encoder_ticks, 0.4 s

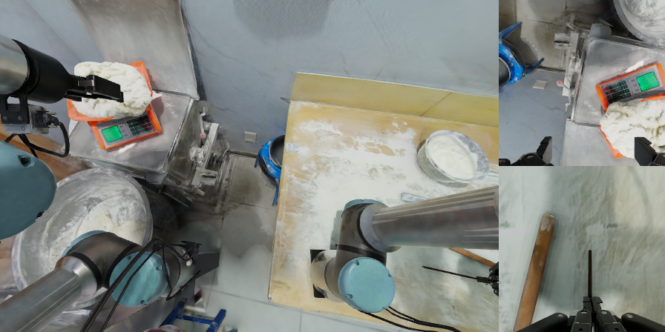R joints -18 -83 128 -135 -90 -186, -2 -718 50, 0 0 -100, -98 19 0, 4. L joints 73 -127 112 -103 -81 -15, 371 334 428, 48 1 -88, 0 100 2, 88. Camera 72 -2 767, 38 2 -92, 2 -100 -2
1848,1103,3509,509,1026,-73,4,2873,604,3327,879,1125,1878,88

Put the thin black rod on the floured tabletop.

1723,1124,3515,482,1026,-208,0,2873,604,3327,879,1125,1878,88
